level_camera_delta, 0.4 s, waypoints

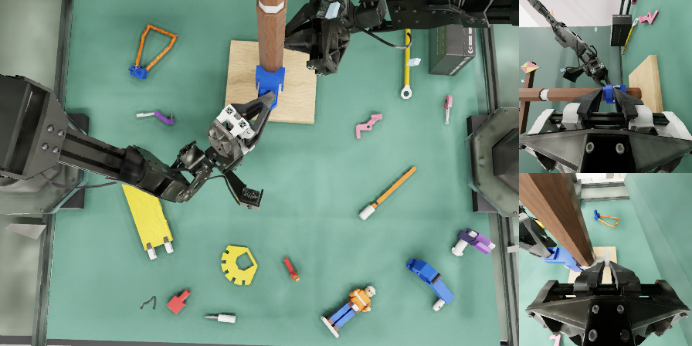R 25 694 365, -83 56 7, 9 1 100, 10. L -2 680 236, 74 2 67, -2 100 -1, 20. Camera 795, -3 98 17, 100 3 0

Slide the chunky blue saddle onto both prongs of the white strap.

R500500500500500500490 L500500507499500500487
